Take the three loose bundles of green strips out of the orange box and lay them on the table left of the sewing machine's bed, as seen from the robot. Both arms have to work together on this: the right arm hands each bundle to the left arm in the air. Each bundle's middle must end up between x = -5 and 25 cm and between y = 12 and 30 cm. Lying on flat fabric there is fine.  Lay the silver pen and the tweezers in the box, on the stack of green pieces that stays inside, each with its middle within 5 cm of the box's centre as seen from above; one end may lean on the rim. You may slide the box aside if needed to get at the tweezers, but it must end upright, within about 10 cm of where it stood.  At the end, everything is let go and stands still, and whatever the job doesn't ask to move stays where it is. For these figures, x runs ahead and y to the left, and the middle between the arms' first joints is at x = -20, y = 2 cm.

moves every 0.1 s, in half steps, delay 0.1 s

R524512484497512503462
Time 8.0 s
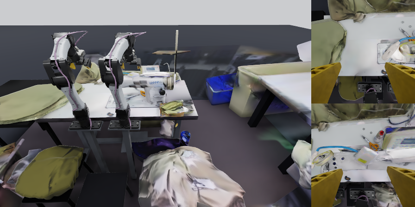C538 R452605488497589545600500506094 L365603485498589546600501502094

R547524470492524508462
R541520470494522508480
R541516465496524509500
R539516460498524510500
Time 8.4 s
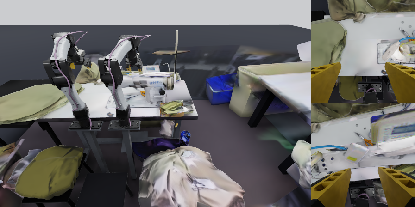C538 R459609485501591541600502494057 L365603485498589546600501502094

R531514463498520510500
R538516462496524509500
R542520463495526511500
R531516468496520509500
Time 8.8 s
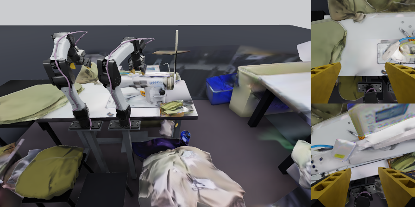C538 R468613479503593537598505479057 L365603485498589546600501502094

R539520464496524509500
R542522463496524509500
R533518468496520509500
R541520470494522508500
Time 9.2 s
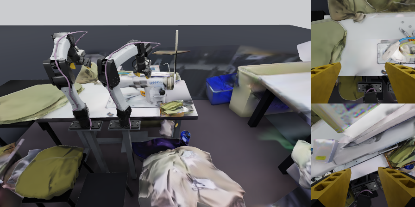C538 R477617473506594533592507462057 L365603485498589546600501502094

R544524473494524508500
R538526477494520508500
R545534476492524509500
R551536476492528508500
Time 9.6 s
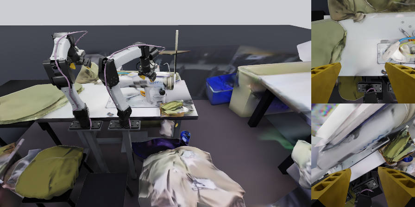C538 R484620469508595529587508451057 L365603485498589546600501502094

R544530479493524506500
R551534476491528507500
R556538476491532507500
R545532480492528508500
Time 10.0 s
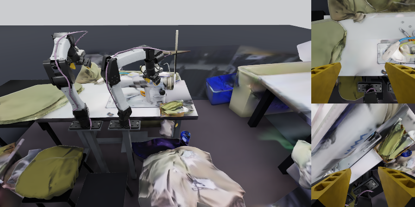C538 R492625466509597525579508439057 L365603485498589546600501502094

R550538475491532507500
R553540472491534507500
R542534477491528507500
R548540473490532509500
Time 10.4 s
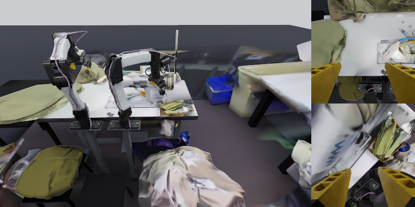C538 R501631462510598519568507427057 L365603485498589546600501502094

R552542474490536509500
R542534479492528508500
R548538475491532507500
R553538472491534507500
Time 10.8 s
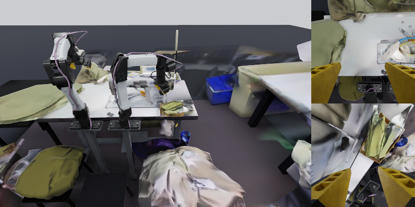C538 R508637458509599513556506417057 L365603485498589546600501502094

R544528479493530506500
R551530476492532508500
R560528477493536506500
R549518482495528502500
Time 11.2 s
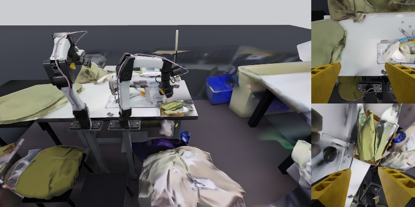C538 R516643455506599509542505409057 L365603485498589546600501502094

R548524479492530503500
R541522480492528503500
R545522482494530504500
R533516484495522502500
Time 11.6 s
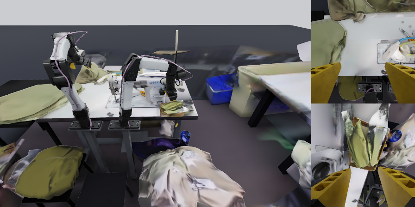C538 R523648453506600505529503404057 L365603485498589546600501502094

R529514484495520502500
R524508489495518502500
R524510489497516503500
R521512487497516503500
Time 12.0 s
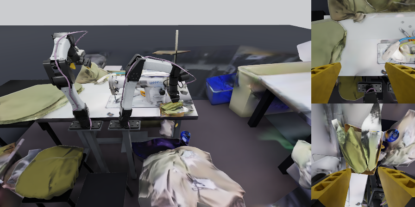C538 R527651451505600503521502402057 L365603485498589546600501502094

R516510487497514503500
R517508490497514503500
R517508490497512503500
R517508490497512503500
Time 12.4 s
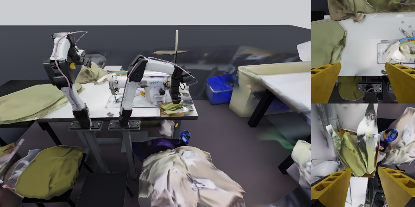C538 R530653450505600502516501401057 L365603485498589546600501502094

R511506489497510503500
R508502492497508503500
R504500495497504503500
R502500494
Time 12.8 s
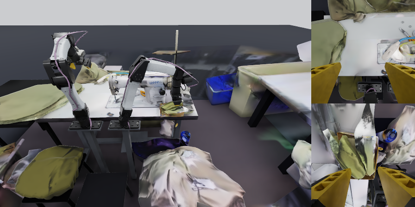C538 R531653449505600501513501401057 L365603485498589546600501502094

R501500494
R500500496
R498500495
R495500496
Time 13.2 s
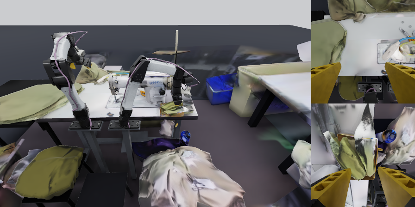C538 R532653449505600501512500401057 L365603485498589546600501502094

R493500495
R497500497
hold
hold
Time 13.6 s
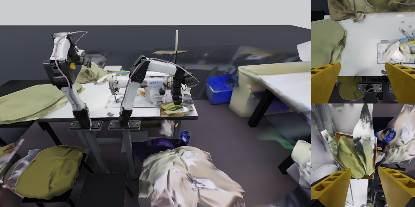C538 R531653449503600500512499401057 L365603485498589546600501502094

hold
hold
R506508502498500504500
R510516502499498506500
R527530503499498513500
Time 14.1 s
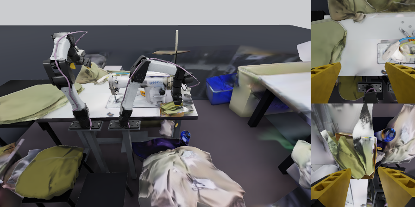C538 R532654449502600499512499401057 L365603485498589546600501502094

R536540502497496516500
R545542506499494517500
R540540508500492515500
R524528506502492512500
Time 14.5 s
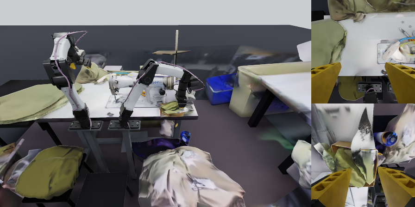C538 R541661449496600497511498401057 L365603485498589546600501502094

R513522505503492508500
R507522505502492505500
R508522506503492503500
R506524507503494503500
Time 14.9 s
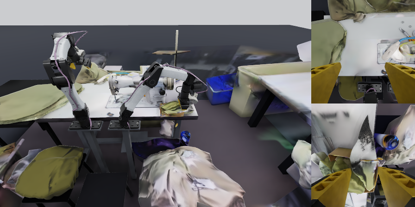C538 R544665449493600496512497401057 L365603485498589546600501502094

R504524506504494502500
R504522506504496500500
R504522506504496500500
R498526504
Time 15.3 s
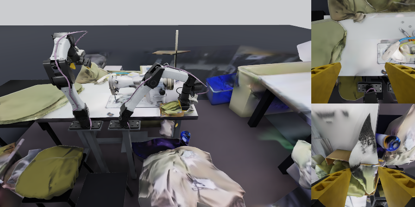C538 R545666449494600497513497401057 L365603485498589546600501502094

R492532503502496505500
R490530502502496505500
R490526502502496505500
R488524502502496505500
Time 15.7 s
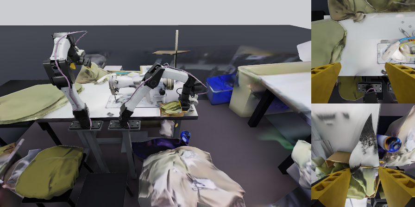C538 R545667450494600497513498401057 L365603485498589546600501502094

R488524502502496505500
R488524502502496505500
R489524500502496505500
R489524500501496507500
R488524502501496507500
R488522502501496507500
R489524500501496507500
R488522502501496507500
R489522500501496507500
R489524500501496507500
R490522502501496507500
R485510500501496509500
R481498498500496511500
R483490499501496509500
R485484500501496507500
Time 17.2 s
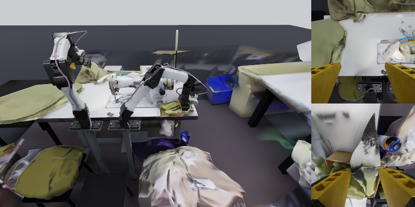C538 R544667449493600497513498401057 L365603485498589546600501502094

R490482502502514505500
R493484501504530506500
R497488503504528502500
R499496502504520502500
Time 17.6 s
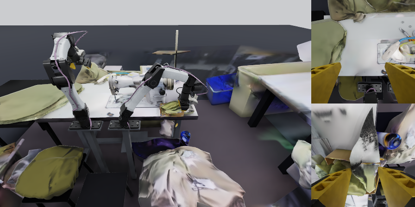C538 R544666449491600497506498400057 L365603485498589546600501502094

R500506504502510501500
R499512506502506501500
R499516506
R498520506
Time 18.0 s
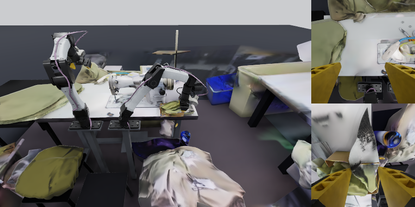C538 R544666449492600498502498400057 L365603485498589546600501502094

R494524504
R494520504
R494516504
R492514503501502503500
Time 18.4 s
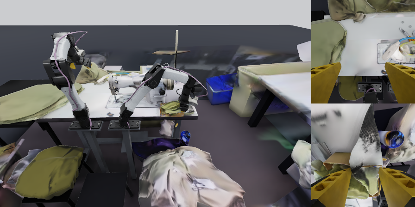C538 R544668449491600499502499400057 L365603485498589546600501502094

R493514501
R491514501
R492512499
R492512499
R492512499
R492512499
R493510497
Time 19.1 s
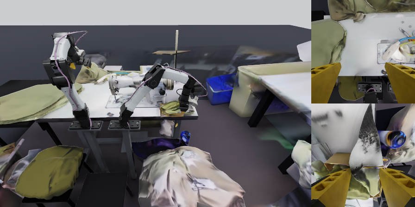C538 R544669450491600500501500400057 L365603485498589546600501502094

R493510497
R491510496
R491510496
R493510497
R491510496
R491508496
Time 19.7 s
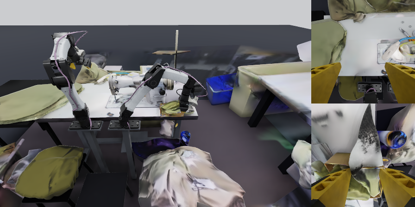C538 R544669450492600500501500400056 L365603485498589546600501502094

R491508496
R491508496498500506479
R491508496498500506479
R493508497498500504487
R493508497498500504493
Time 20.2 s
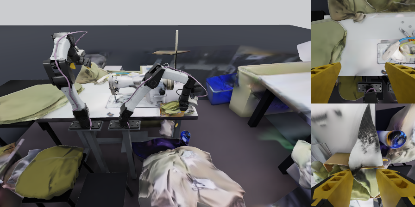C538 R544669450492600500501500400043 L365603485498589546600501502094

R493506497498500504493
R493504497498500504493
R494504498
R494504498
R494504498
R494504498
R494504498
R494504498
R494504498
R496504498
R496502498
R496502498
R496502498
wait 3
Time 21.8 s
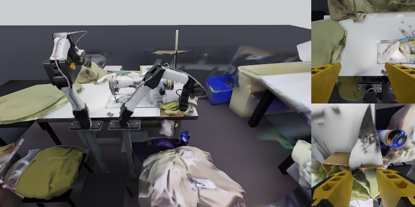C538 R543670450490600499501499400043 L365603485498589546600501502094

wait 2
R492472499498500504490 L520506493505512498468
R483444495499500508490 L543512486511524494468
R484440496499500508490 L546512485511526494482
R487424505502498496490 L555510478513534495500
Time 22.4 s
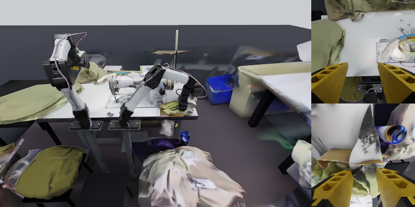C538 R539668448482598497501497400043 L368605482503588547600499496063

R492412514507498483490 L558512477515538495500
R476408520510496476490 L568526468515542495500
R458400523512496472490 L569526464515544495500
R445398531512494471490 L569522466518546494500
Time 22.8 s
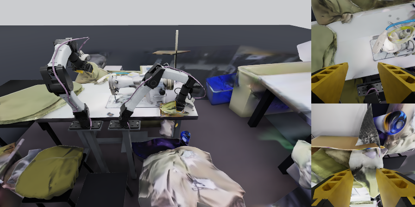C538 R530665446476597494501494400043 L377609476513586550598498478063

R451406538515494469490 L567520470518544494500
R477426534514496471490 L551514482513534495500
R476438531514498473504 L554514481513534495500
R467442532515498474500 L554516480515536495500
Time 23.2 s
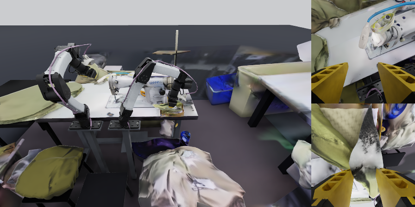C538 R519659448477597493504494400043 L385612472523582552592498462063

R471442531515496474490 L547516481510532496500
R467436536518496473490 L549514477513534495500
R465438537518496473490 L553514477516536494500
R471446533517498475504 L545516480511532494500
